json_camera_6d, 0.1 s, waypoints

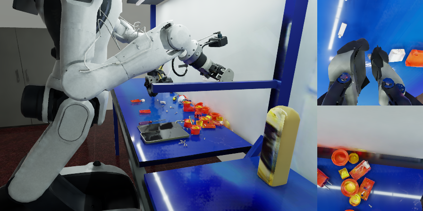R 230 -95 784, 75 48 45, 38 24 -89, 120. L -39 -60 1185, -4 95 32, -78 17 -60, 3. Camera 324, 1 -96 -29
{"right": {"position": [0.230, -0.095, 0.784], "rotation": [0.538, -0.843, 0.005, 0.382, 0.239, -0.893], "gripper": 0.120}, "left": {"position": [-0.039, -0.060, 1.185], "rotation": [0.625, 0.274, -0.731, -0.780, 0.173, -0.602], "gripper": 0.003}}

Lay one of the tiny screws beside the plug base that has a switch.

{"right": {"position": [0.230, -0.095, 0.784], "rotation": [0.538, -0.843, 0.005, 0.382, 0.239, -0.893], "gripper": 0.120}, "left": {"position": [-0.079, -0.051, 1.157], "rotation": [0.893, 0.210, -0.399, -0.442, 0.229, -0.867], "gripper": 0.000}}
